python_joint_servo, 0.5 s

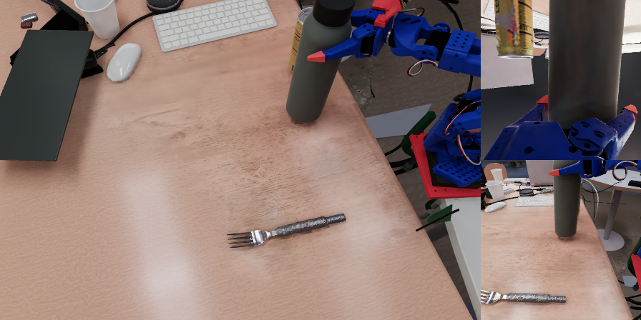R joints 29 -34 46 1 95, 242 -129 206, 86 -46 -22, 47 88 0, 79. Camera 350 320 605, 3 -45 -89, -100 -7 0
arm.servo_j([0.499, -0.598, 0.809, 0.009, 1.655])
arm.gripper.move(0.079)

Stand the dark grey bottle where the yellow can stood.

arm.servo_j([0.504, -0.536, 0.904, -0.104, 1.655])
arm.gripper.move(0.038)
